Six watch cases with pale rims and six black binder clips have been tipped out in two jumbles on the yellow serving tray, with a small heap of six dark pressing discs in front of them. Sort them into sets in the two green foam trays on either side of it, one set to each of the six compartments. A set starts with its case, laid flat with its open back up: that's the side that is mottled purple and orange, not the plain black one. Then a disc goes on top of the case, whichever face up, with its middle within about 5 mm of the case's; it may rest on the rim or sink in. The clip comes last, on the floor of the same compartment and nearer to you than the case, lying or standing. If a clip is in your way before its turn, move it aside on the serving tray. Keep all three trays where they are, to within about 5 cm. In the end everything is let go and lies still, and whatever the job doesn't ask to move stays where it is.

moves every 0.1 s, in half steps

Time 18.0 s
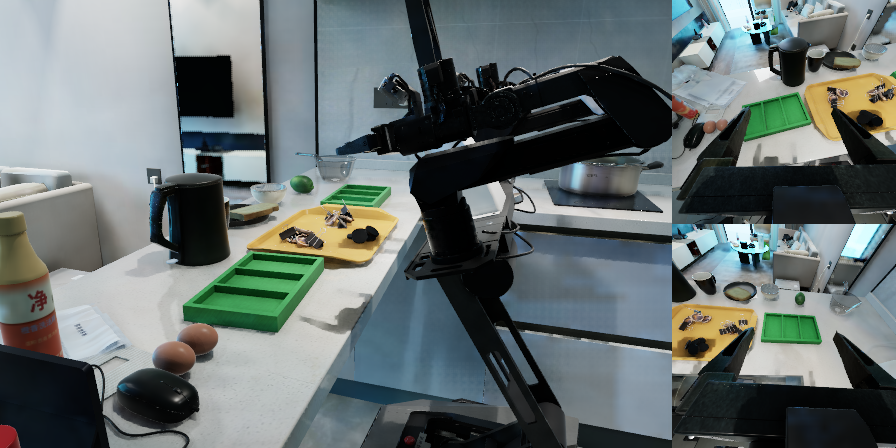C516 R568528618410528535534494594102 L507532466413529539544510589101

R482490499498494494500 L489496509496504494500
R464480500495488486500 L477490519495508488500
R440480499493484480500 L469492526493510484500
R428484496491482479500 L464496532491512483500
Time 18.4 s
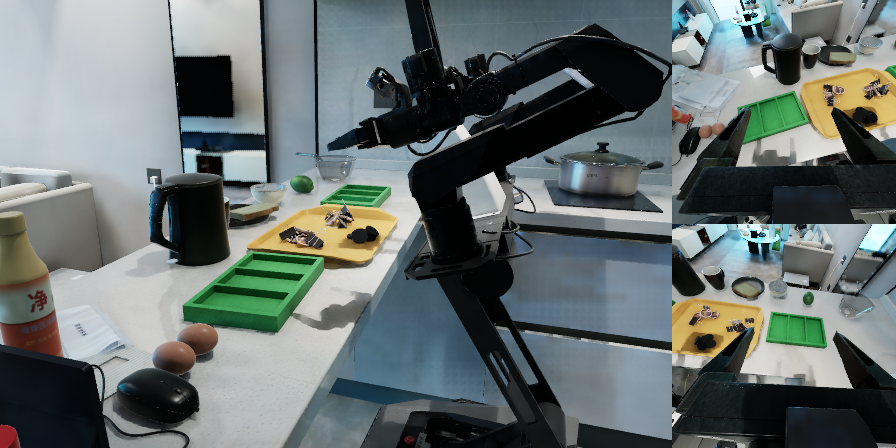C516 R560525617410537525525494597102 L503531470418537544550510586101

R434492504493488480500 L465500526491510483500
R434500500495486480495 L461504526491508483500
R428508494495484482495 L462506536493512484500
R421512482493478482500 L460512540491512483500
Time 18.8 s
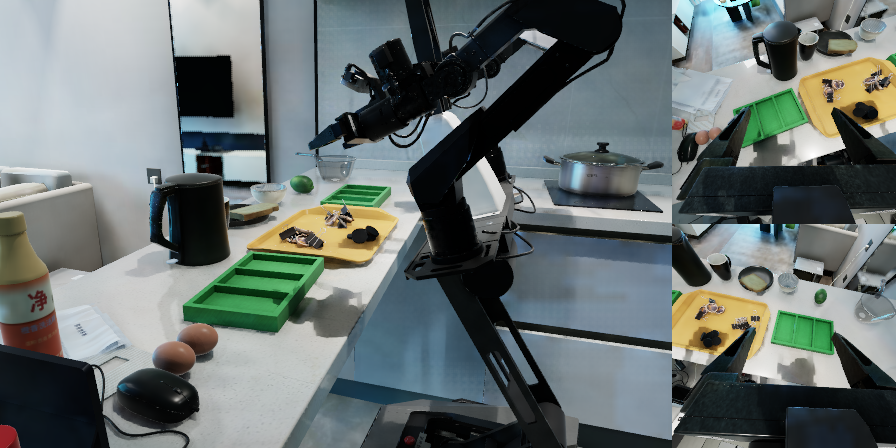C516 R547525617414549516515495599098 L496532476425547546556510582101

R425522484495484482494 L465518550493518484491
R427526482497484484494 L461524546491514483491
R429532478497482482500 L460526544491512483494
R457520488499490488500 L474516529495508490500
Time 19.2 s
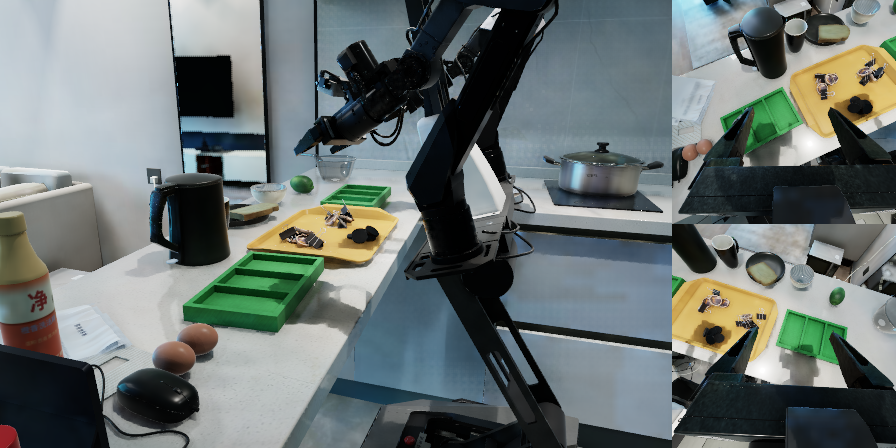C516 R534530615419558507505495600092 L490536484434557549564508576093

R459524484498492492494 L476520529494508492494
R451530477498488492494 L474528537495510490494
R441546471499486486500 L470540544493512486500
R463530482499492490500 L481526527495508490500
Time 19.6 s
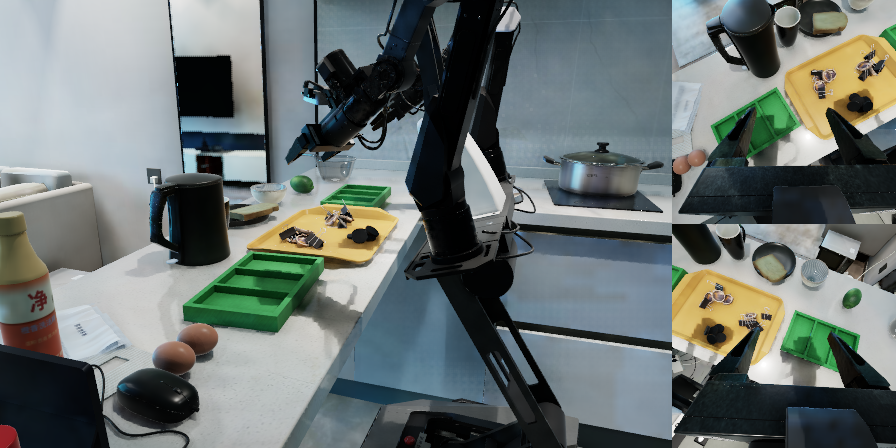C516 R525536611423563501497496600087 L485541490442563551570506572087

R465530478498490492495 L485528527494508492495
R459536474499488490495 L482534535494510492495
R450552465499486486500 L482550543493512488500
R469536476498492492500 L487532527494506492500
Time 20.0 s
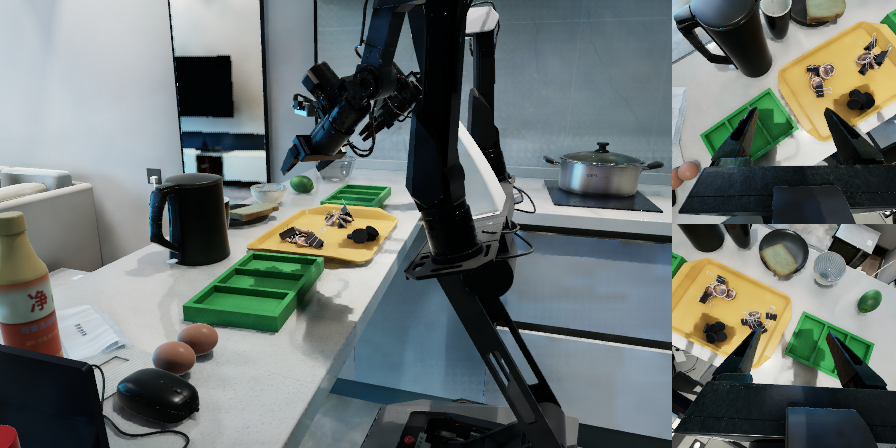C516 R518543607427568495491497599083 L483548496449568552574505567083

R473536475500492494495 L491534526496506494495
R468542468500490492495 L490540532496508494495
R462560460499486486500 L490556538493512490500
R475538475498492492500 L493538524494508492500
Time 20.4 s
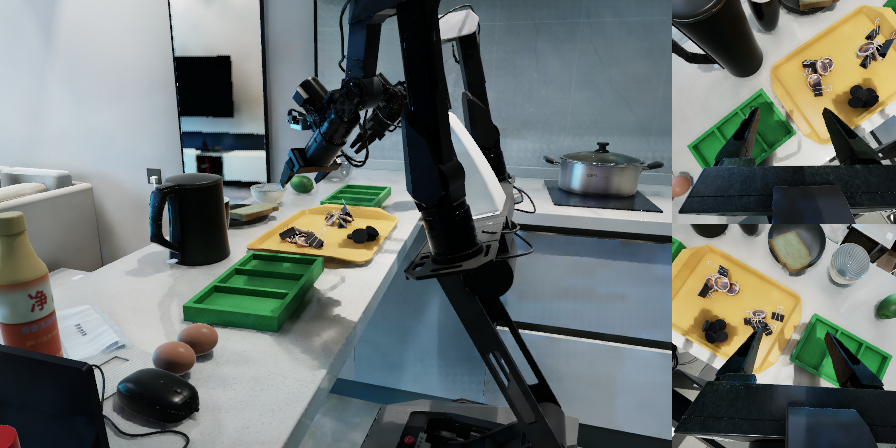C516 R512552602432573491484498599079 L481555502455572552578504562078

R479538475500492494500 L493532522496506494495
R478546465500490494500 L495536528496506494495
R476560459501488490500 L496544530494508492500
R486542471500492492500 L497532520496506494500
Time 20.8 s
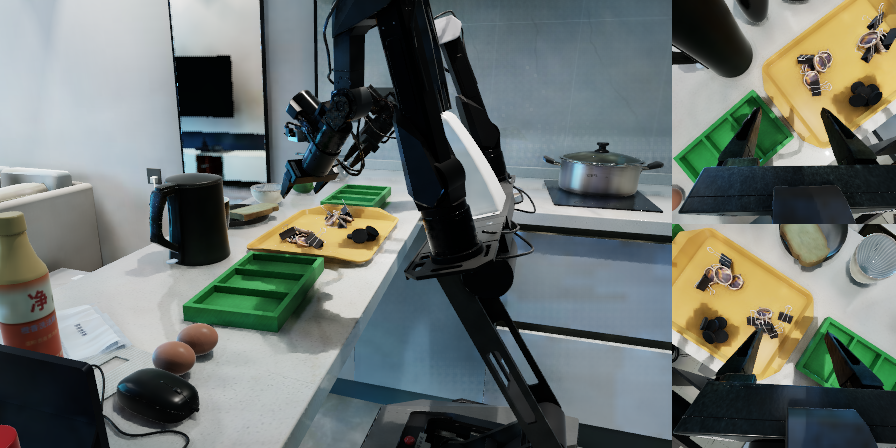C516 R508561596436576486478499598079 L481562506460576552581502559074

R487532477500494496493 L497526516496504496500
R487528477500494496493 L499524516498504498500
R491532475500494494500 L499526516498504498500
R493526480500494496500 L499524512496504496500
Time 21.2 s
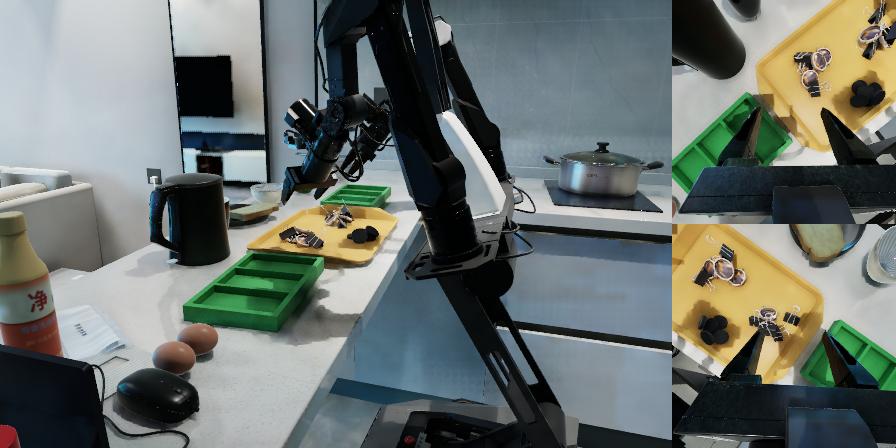C516 R506566592439577484474499597072 L481566509463577552582501557074

R495520484 L499520510496504496500
R495516486500498498500 L497514510
R497514488 L500514508
R497512488500498498500 L500514508498502498500
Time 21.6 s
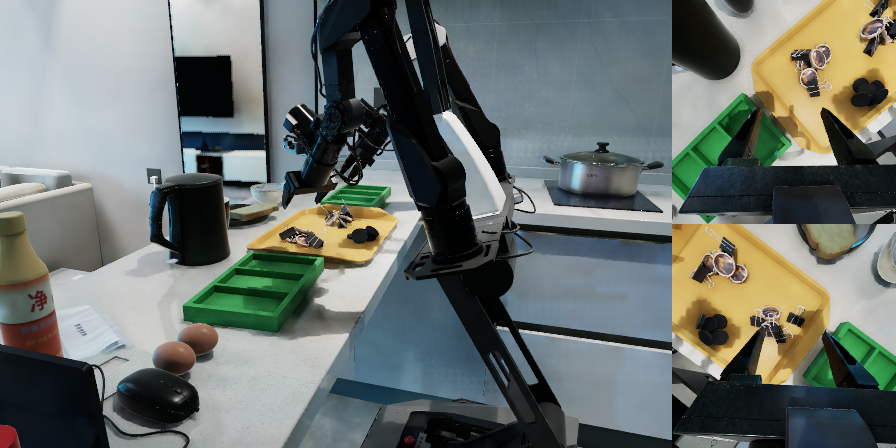C516 R505569590440578483473500596072 L481569511465578552583501555074

R497512488500496498500 L500514506
R497512488 L498514506498502498500
R496508492 L500512504
R498504494 L498506504
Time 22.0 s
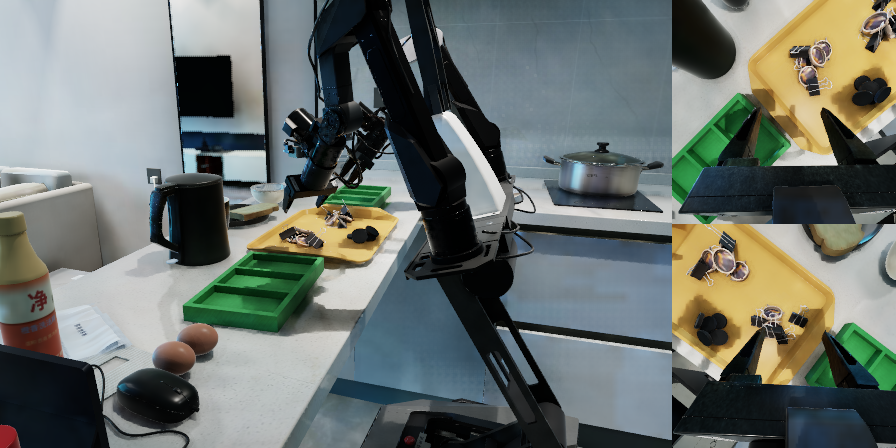C516 R505571589441579483472500596072 L481571511466579551584500554074

R498500496 L498502502
R498498496 L496502502
R500498496 L496502502
R500500496 L496502502
hold
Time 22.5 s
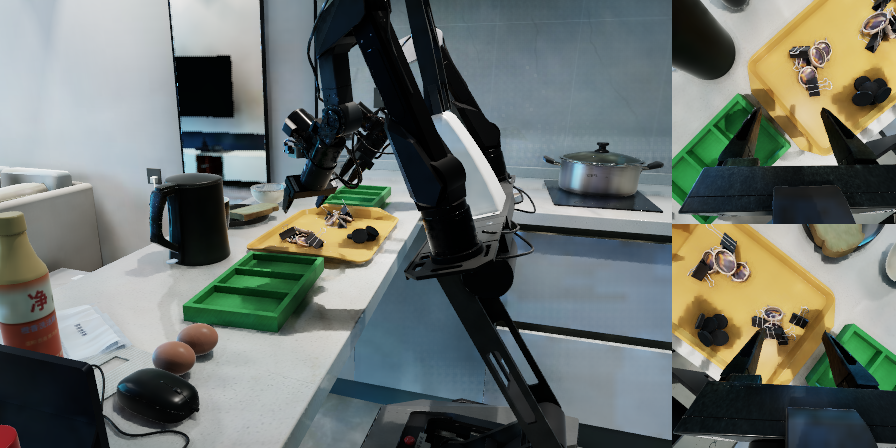C516 R505571589441579482471500596072 L481571512466579552584500554074

hold
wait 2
L502500506498496498500
L501500514494492496500
L504504528490486493495
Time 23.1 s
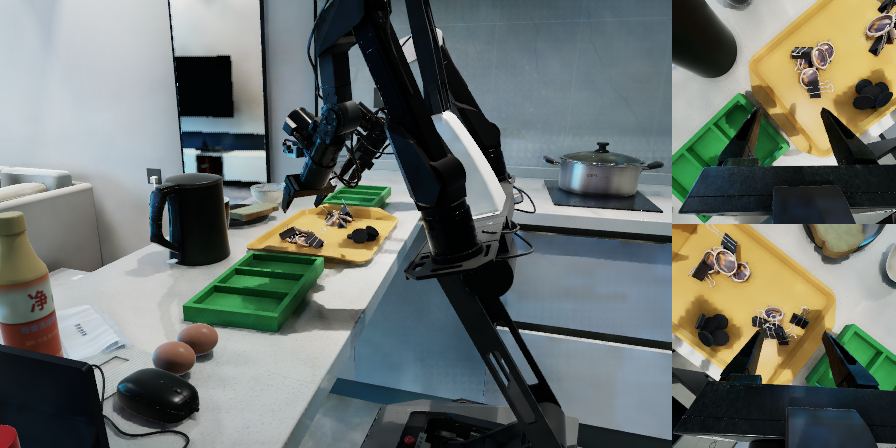C516 R505571589441579482471500596072 L480571513465581547581501559073

L506506538488480493495
L509512549484476493493
L509516555482474493495
L511520559482474493494
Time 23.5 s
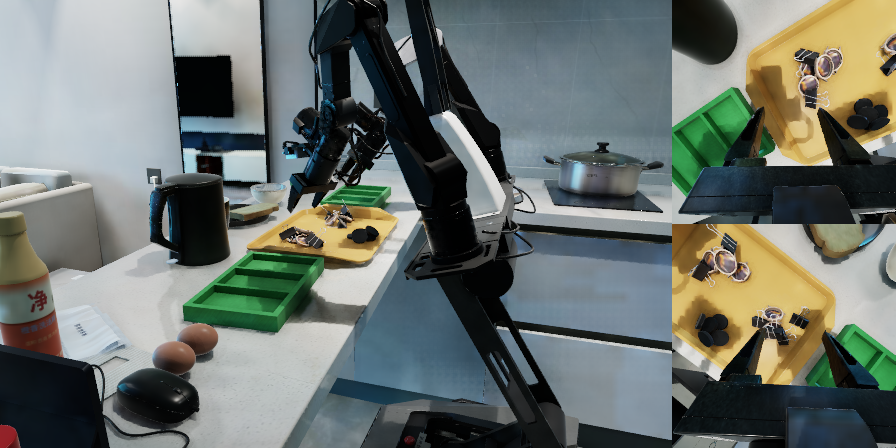C516 R505571589441579482471500596072 L481574521461587530568505574065

L511522557482472495500
L509524555482472497494
L509526555482472499500
L509526553482472501500
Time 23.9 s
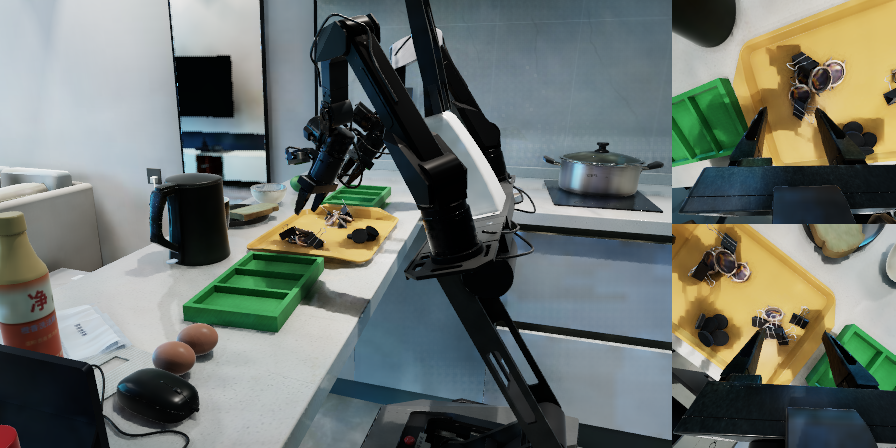C516 R505571589441579482471500596072 L482578530457590509549515586059

L509526553482472501500
L509524553484472503500
L507520548486476503500
L506516538490484503500
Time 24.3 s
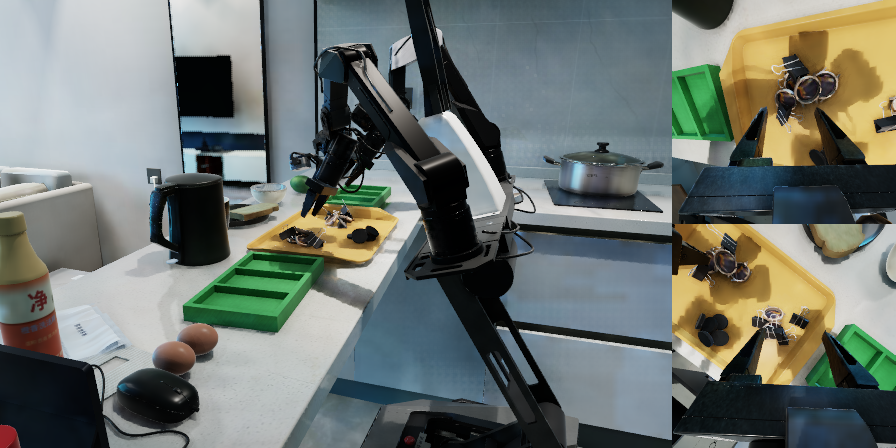C516 R505571589441579482471500596072 L483583538456589491531525592059

L504510530492486504500
L505508524494486504500
L505508522494490504500
L503506518494492504500
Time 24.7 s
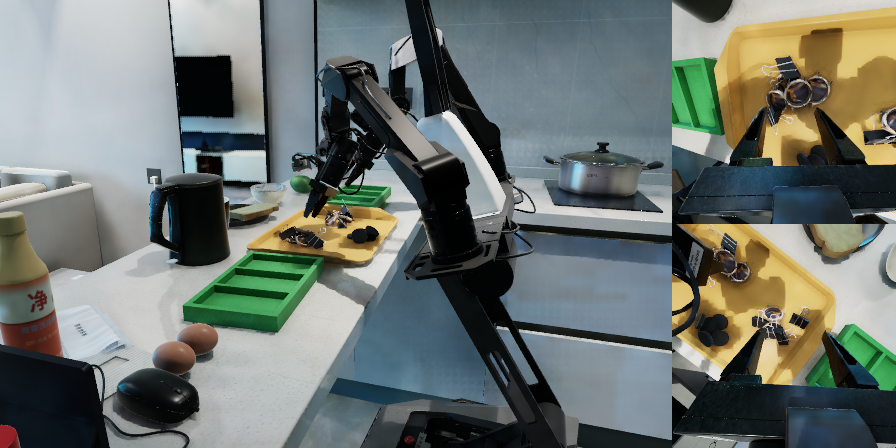C516 R505571589441579482471500596072 L483584542455587482522530593059

L503504514496494502500
L503504514498492502500
L503504514496492504500
L503504516496492504500
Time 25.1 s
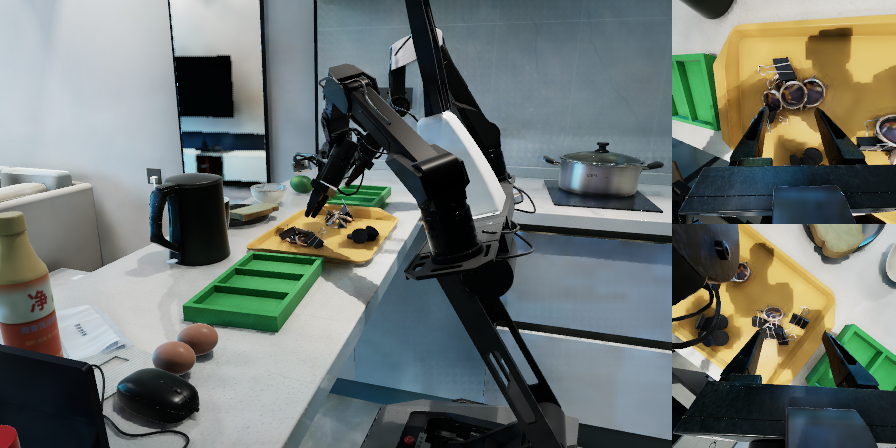C516 R505571589441579482471500596072 L483585545454586477516533593059

L503504512
L502500506
hold
hold
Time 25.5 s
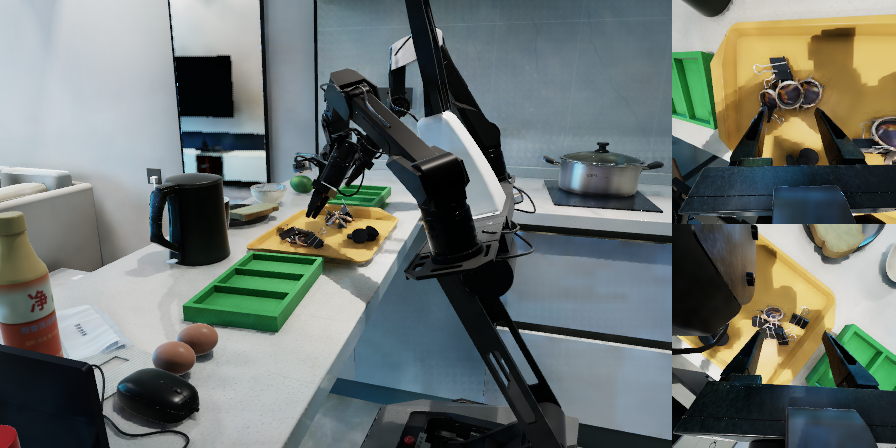C516 R505571589441579482471500596072 L484585546454586476515534593059

hold
L494508498496500498500
L486520493492502494500
L482534491492502496500
L479540485494498498500
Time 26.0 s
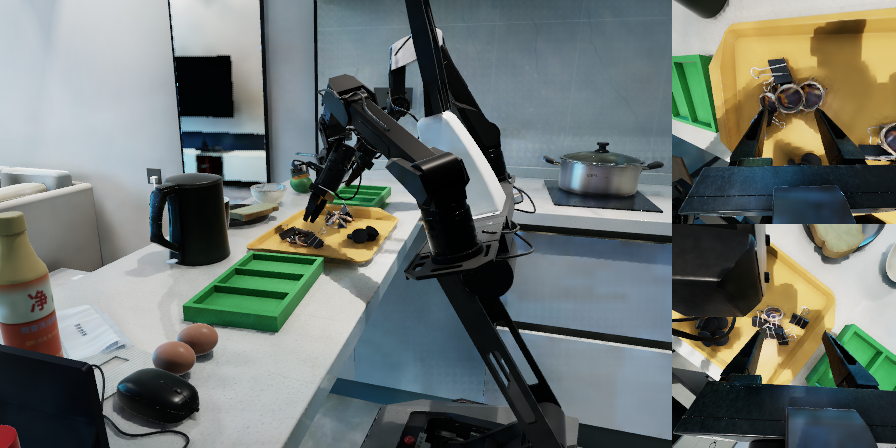C516 R505571589441579482471500596072 L482589545456586474517537591059

L485534487
L487526489
L490518491
L494514492
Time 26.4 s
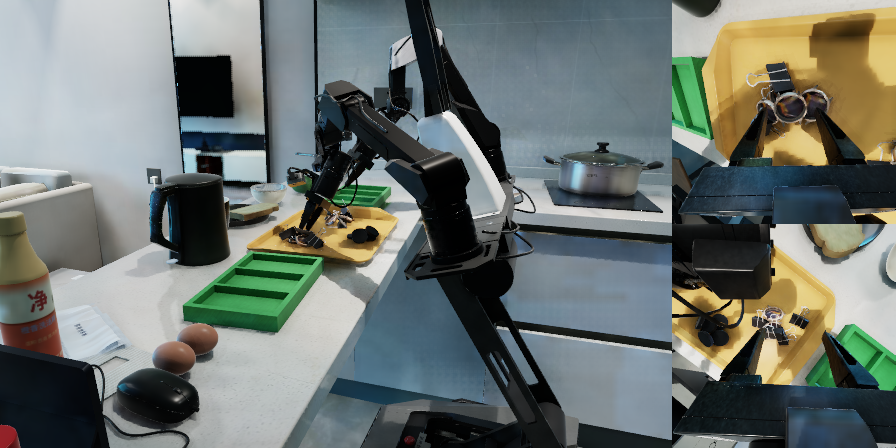C516 R505571589441579482471500596072 L480593544456586473516537591059

L496508494500500498475
L498506494500500498475
L498504494498500498486
L496500496498500500490
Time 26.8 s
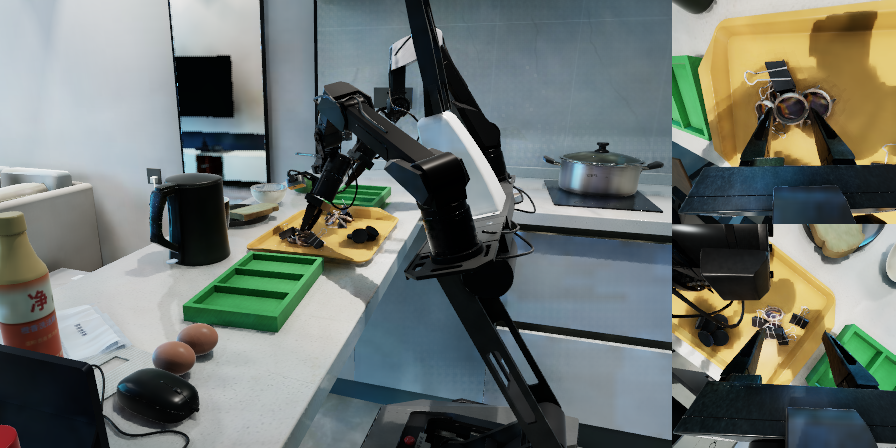C516 R505571589441579482471500596072 L480594544456586473517537591045

L496500498500500500490
L498500498500500500490
L498494498
L500484498
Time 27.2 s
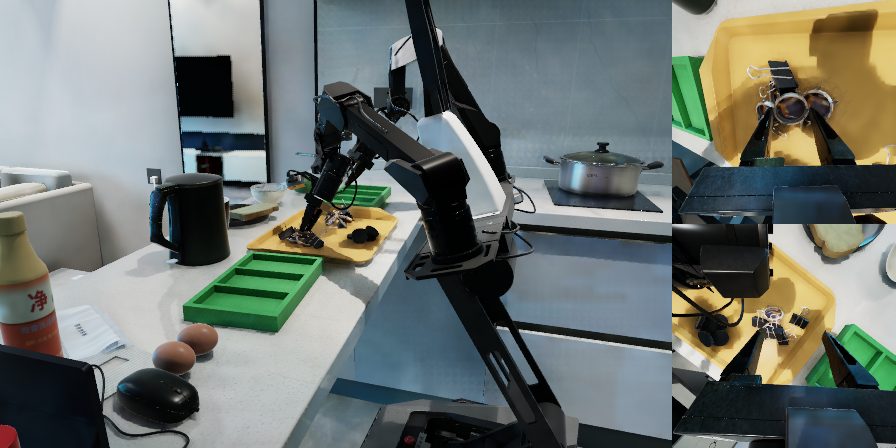C516 R505571589441579482471500596072 L480594543456586473517538591045

L500472500
L500462504
L500462506
L500466506
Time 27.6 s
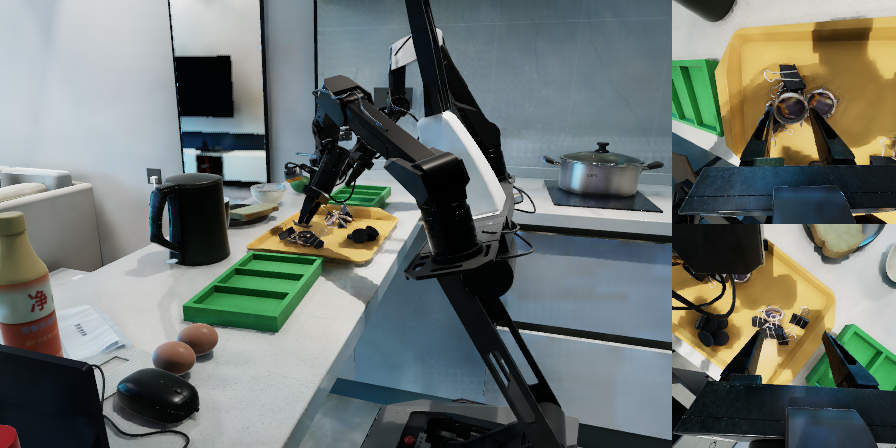C516 R505571589441579482471500596072 L479588542457586472517538591045

L502478506
L504490506
L504496504
L504498504
L504496504
L504496504
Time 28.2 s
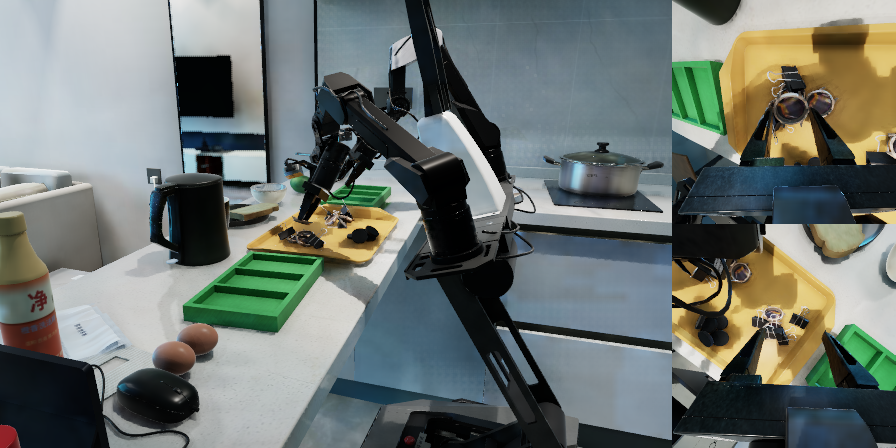C516 R505571589441579482471500596072 L479587543457586472517538591045

L504498504
hold
hold
R498500496500502496500 L503498484500502498490
R496500494500502492500 L504496470502506494490
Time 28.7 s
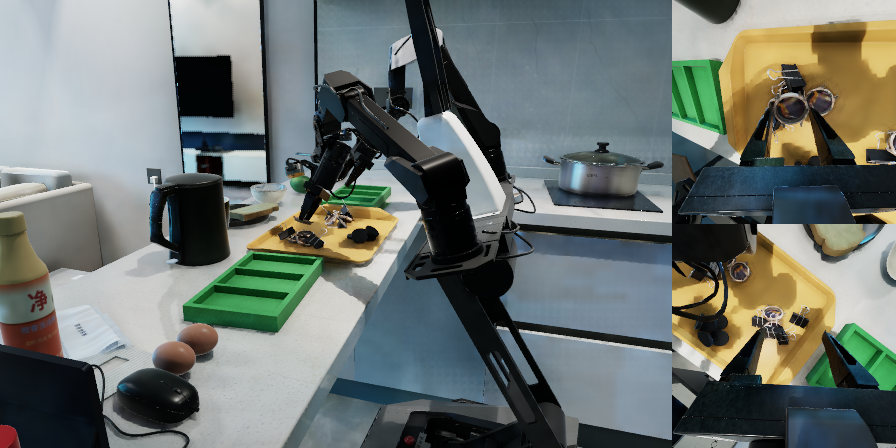C516 R505571589442580483472500596072 L480586542457586474518537591045

R493502490499504488500 L505492444501510490490
R491504489499506488500 L502490426501512490490
R492504492500504492500 L500494434498508492490
R494506492501504490500 L500496434500508492490
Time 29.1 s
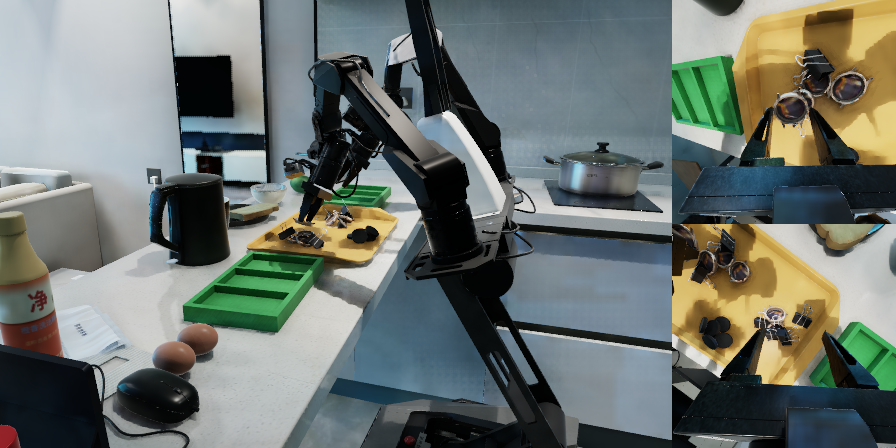C516 R503572587447584485475502597072 L481585532460589479528534590045

R494506492501504486500 L498498430503512490490
R493508490501504486500 L497498414501512490490
R494504492500504492500 L495496442500506496490
R496508492501504490493 L497498444500508494490
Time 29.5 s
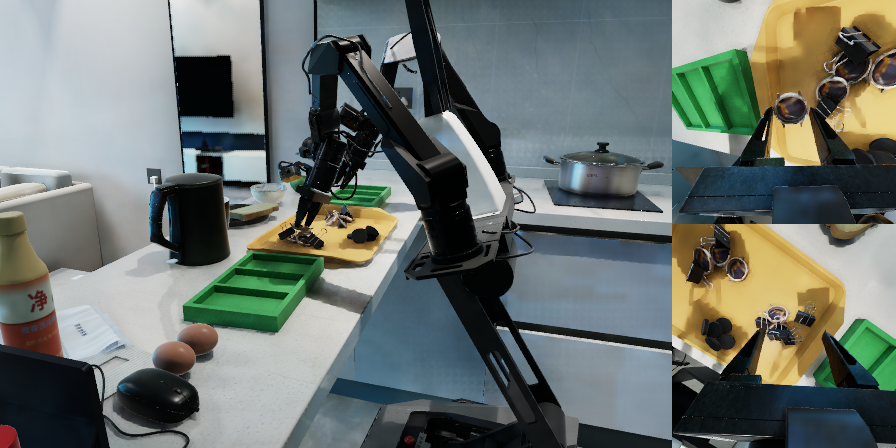C516 R502573586454588487479504598071 L481584520464592483537531588045

R494510492501506486493 L493502436502514492490
R493512490501508484495 L491500415501512490490
R494508492501504490500 L493500442500504494490
R494508492501504490500 L491502443502506496490
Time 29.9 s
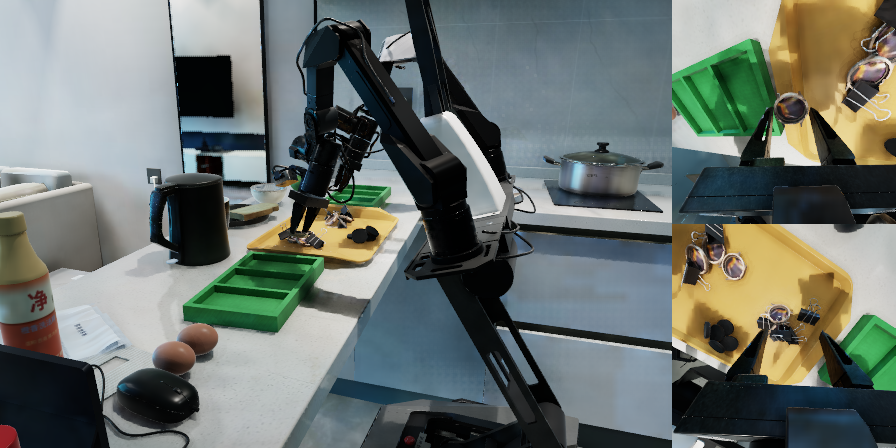C516 R501575584461591489483505598065 L480584509468594487546527584045

R494510492501508486500 L487504437502512492490
R493514490501508484500 L483502415500510492490
R496510492501504490500 L487500445502504496490
R496508494503504488494 L487502445502506496490
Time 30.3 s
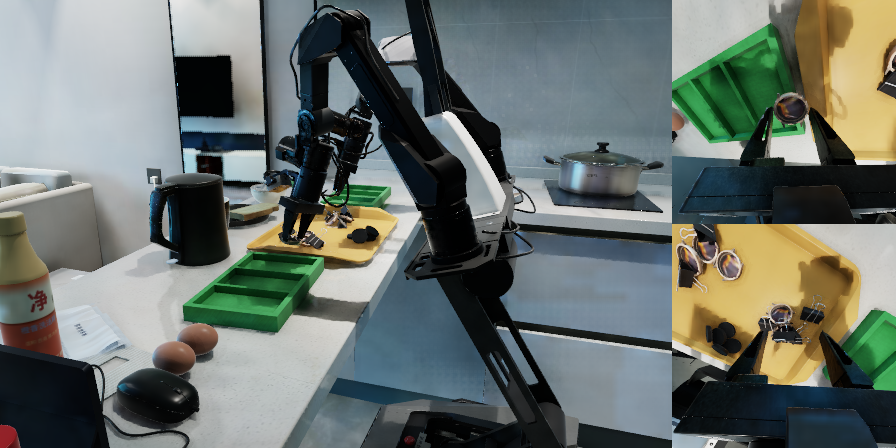C516 R500577583469595491489505599064 L477585498471595492554523581045

R496510492503508484494 L483504437502514492490
R491512489501508484500 L476504417502510492490
R494510492501504490500 L485502445
R494510494503504490500 L483502445502504496490
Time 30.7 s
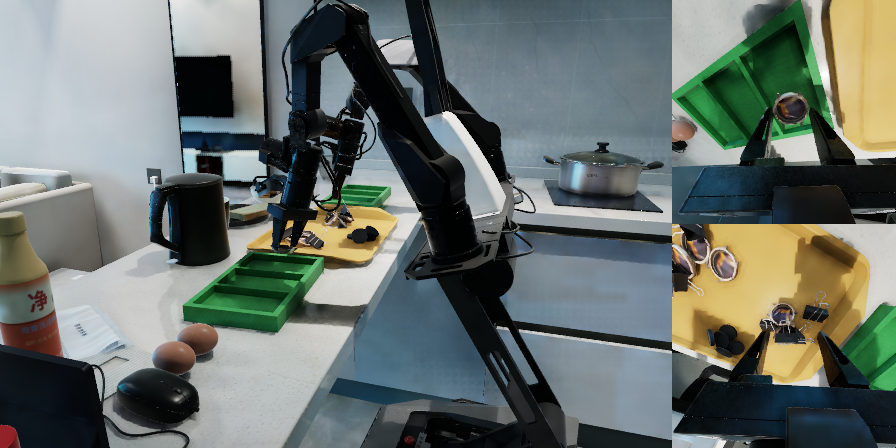C516 R499579582477597494494505600060 L474586487476597496562519576045

R496510492503508486500 L479504439504514494490
R495514490503508484500 L470504418502510494490
R496510492503504490500 L481502447
R494508492503504490500 L479502447502504496490
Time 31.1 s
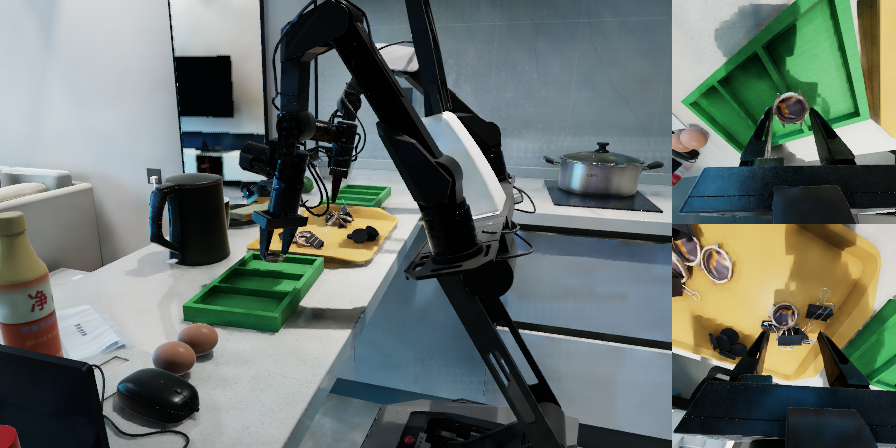C516 R499581580485599496499503600060 L470586476479598501569514571045

R494510492503508486500 L475504443504514494490
R493512490503508484500 L464504422502510494490
R496510494503504490500 L477502449
R494508494502504492500 L477504447502504496490
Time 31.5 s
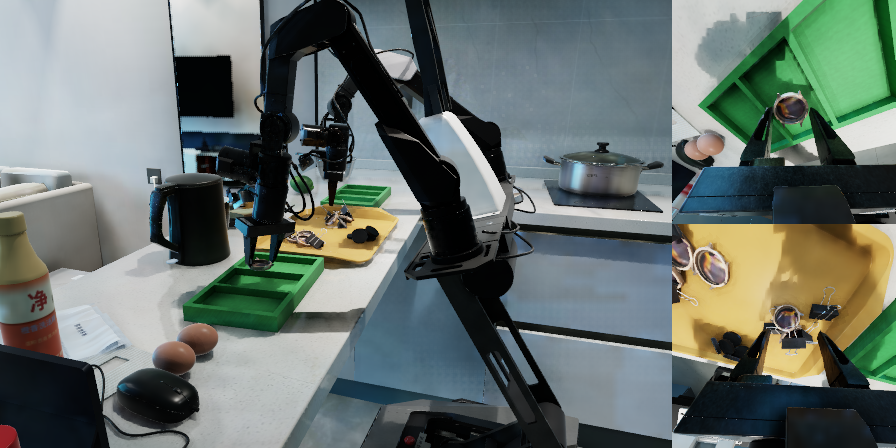C516 R498583579493600499504502600060 L465586466482598505576510564045

R494506494505508488500 L473504442506514494490
R493510490505508488500 L464506426504510494490
R496510492502504492500 L475504449
R498508494502502492500 L478504455502504498490
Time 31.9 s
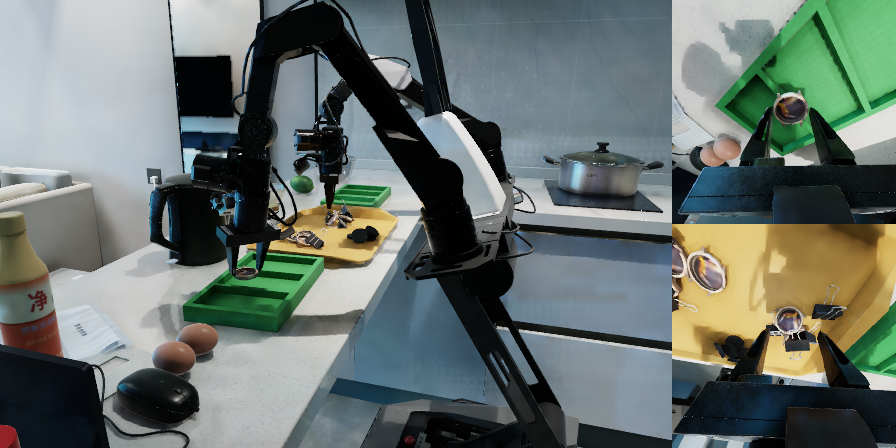C516 R497585578500600501508499600060 L460586456486599510581506558045

R498504496502504492500 L480502459504508496490
R496504494502504494500 L478504455502504496490
R498506494502502494500 L482504463502504496490
R498504496500502494500 L486504471502504498490
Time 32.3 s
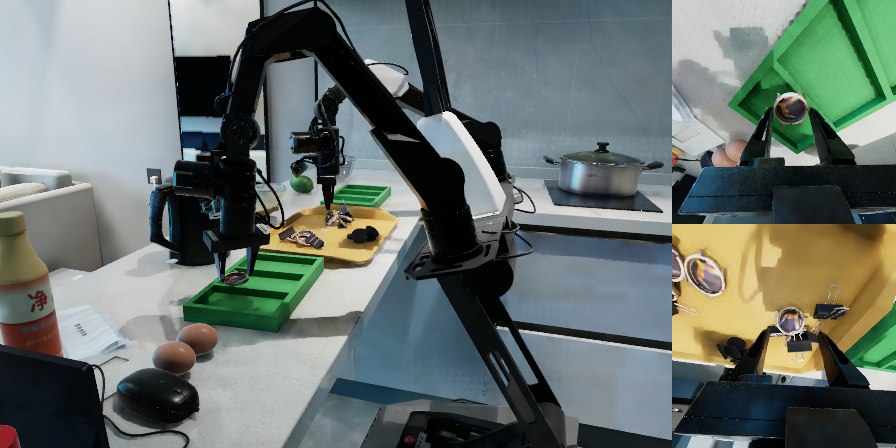C516 R496585577504600503510497599060 L457587450489599513584503554045

R498504496 L487502475500504498490
R498502498500502496500 L491502479
R498502498502504496500 L491502481502502498490
L493504482
